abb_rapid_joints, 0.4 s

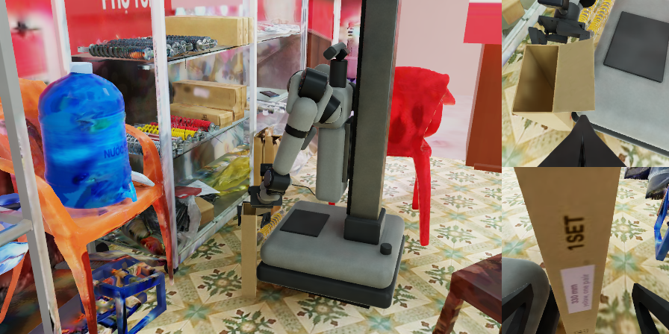R joints -26 19 -85 -67 20 -28 -25, 252 154 240, -13 95 -29, 99 14 0, 84. L joints -39 112 -94 -113 20 -44 -27, 144 276 397, 25 -72 -65, -94 -33 1, 0. Camera -362 1679 1071, 35 -87 -34, -93 -37 0
T_ROB_R: MoveAbsJ [-26.1,19.0,-85.1,-67.4,20.0,-28.3,-24.9], vmax, fine, tool0;
T_ROB_R: g_MoveTo 83.9;
T_ROB_L: MoveAbsJ [-38.8,112.3,-94.1,-112.9,20.2,-43.6,-26.9], vmax, fine, tool0;
T_ROB_L: g_MoveTo 0.0;

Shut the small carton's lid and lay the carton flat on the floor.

T_ROB_R: MoveAbsJ [-25.9,18.6,-85.1,-67.2,19.8,-28.0,-25.4], vmax, fine, tool0;
T_ROB_R: g_MoveTo 84.4;
